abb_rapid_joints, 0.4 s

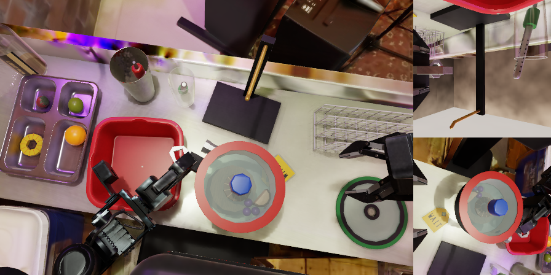R joints -12 -70 1 -147 -19 49 88, 279 -205 302, -12 48 -87, 97 23 0, 54. L joints 50 2 6 -132 87 39 -12, 270 78 162, 80 -60 -1, 0 -1 100, 42. Camera 183 25 802, 22 4 -97, 17 -99 0
T_ROB_R: MoveAbsJ [-12.0,-69.9,1.4,-147.1,-19.2,48.9,88.0], vmax, fine, tool0;
T_ROB_R: g_MoveTo 54.1;
T_ROB_L: MoveAbsJ [49.8,1.8,5.6,-131.6,87.3,39.3,-12.1], vmax, fine, tool0;
T_ROB_L: g_MoveTo 41.9;

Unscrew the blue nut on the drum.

T_ROB_R: MoveAbsJ [-23.3,-67.9,15.2,-148.0,-14.7,48.6,90.0], vmax, fine, tool0;
T_ROB_R: g_MoveTo 55.5;
T_ROB_L: MoveAbsJ [49.4,2.3,5.7,-129.8,86.6,39.2,-14.2], vmax, fine, tool0;
T_ROB_L: g_MoveTo 0.0;
